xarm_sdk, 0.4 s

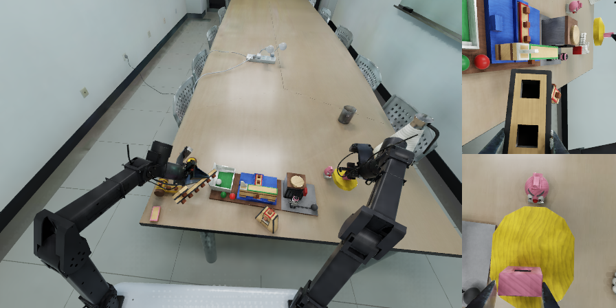R 418 -543 192, 47 -1 -88, -6 -100 -3, 31. L 373 30 207, 19 -84 -51, -14 -54 83, 31. Camera -64 -69 820, 67 0 -74, 2 -100 2
right.set_servo_cartesian([418.0, -542.7, 191.9, -178.3, -28.2, -4.5])
right.set_gripper_position(302)
left.set_servo_cartesian([373.3, 29.5, 206.8, 121.6, -12.6, 4.9])
left.set_gripper_position(304)

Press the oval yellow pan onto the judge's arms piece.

right.set_servo_cartesian([449.4, -494.5, 198.1, -177.5, -30.6, 3.6])
right.set_gripper_position(0)
left.set_servo_cartesian([379.6, 30.1, 210.1, 123.7, -22.1, 4.9])
left.set_gripper_position(0)
